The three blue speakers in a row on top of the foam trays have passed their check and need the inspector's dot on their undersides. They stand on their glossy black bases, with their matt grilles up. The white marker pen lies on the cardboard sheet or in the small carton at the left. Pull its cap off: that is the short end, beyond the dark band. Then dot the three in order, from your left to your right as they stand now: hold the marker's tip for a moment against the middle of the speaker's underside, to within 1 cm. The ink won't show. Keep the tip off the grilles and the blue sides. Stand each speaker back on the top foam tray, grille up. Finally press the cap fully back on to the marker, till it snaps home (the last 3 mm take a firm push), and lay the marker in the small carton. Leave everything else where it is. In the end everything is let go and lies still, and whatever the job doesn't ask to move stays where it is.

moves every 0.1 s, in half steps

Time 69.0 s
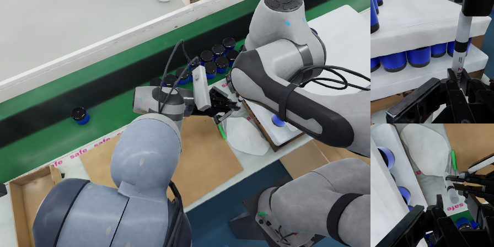C567 R548679350500600501401500484040e596584243 L548701351593535512513499401013e479603251

R498522504
R499522502 L499498497
R499518502 L499496497
R499518502 L499496497
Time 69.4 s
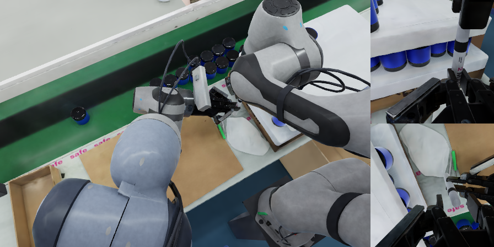C567 R548682350500600501401500484040e596583244 L548702351593535512513499401013e479603251

R498518504 L501496498
R498514504 L501496498
R499510502 L501496498
R499504502 L501496498
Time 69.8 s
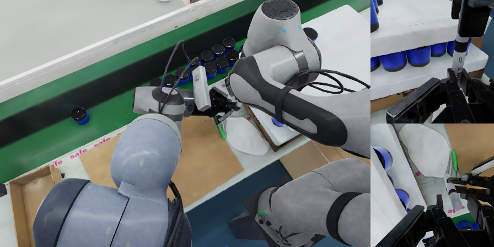C567 R548683350500600501401500484040e596583245 L548702351593535512513499401013e479603251

R499502502 L499496497
L499496497
L499496497
L499496497
L499496497
L499496497
L499496497
L499496497
R496498503 L501496498
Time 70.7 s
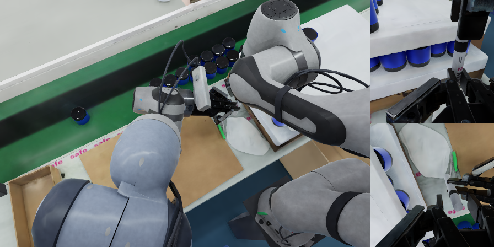C567 R548684350500600500401500484040e596583245 L548701351593535512513499401013e479603251

R496498503
R498498504
R499496502
R499496502
R499496502
R499496502
R499496502
R499496502
hold
